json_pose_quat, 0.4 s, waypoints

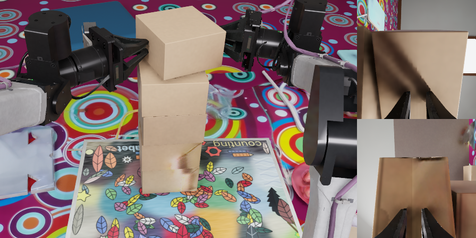R 480 -132 339, 30 96 0, -1 0 -100, 13. L 425 8 339, 57 -82 -1, 2 0 100, 13. Camera -249 5 714, 77 -9 -63, -7 -100 5
{"right": {"position": [0.480, -0.132, 0.339], "rotation": [0.699, -0.699, 0.111, -0.100], "gripper": 0.013}, "left": {"position": [0.425, 0.008, 0.339], "rotation": [0.673, 0.678, 0.215, 0.205], "gripper": 0.013}}

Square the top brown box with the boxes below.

{"right": {"position": [0.478, -0.134, 0.337], "rotation": [0.696, -0.700, 0.114, -0.109], "gripper": 0.012}, "left": {"position": [0.420, 0.009, 0.338], "rotation": [0.678, 0.684, 0.196, 0.185]}}
